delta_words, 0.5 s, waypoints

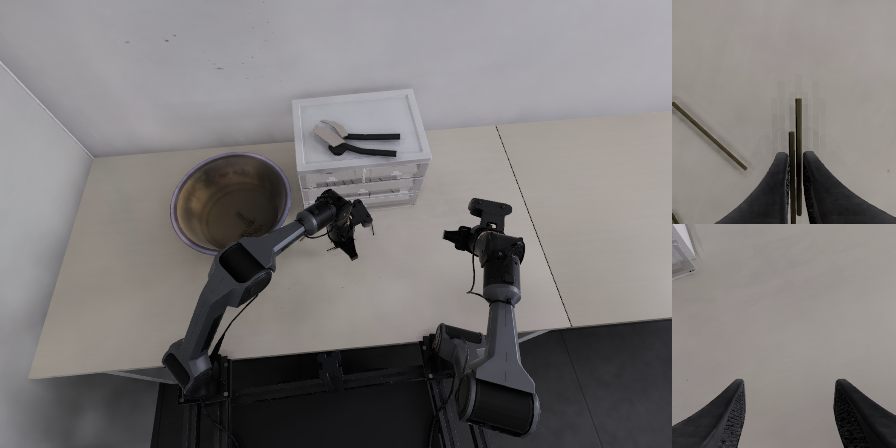R 313 792 365, 14 86 49, 97 -2 -25, 50. L 1 938 425, 8 100 4, 45 -1 -89, 7. Camera 988, -2 89 46, 100 2 0

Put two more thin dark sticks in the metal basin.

R right 0 tipaway 0 open 1 L left 140 up 102 away 29 tipaway 4 ccw 16 tipright 3 close 7
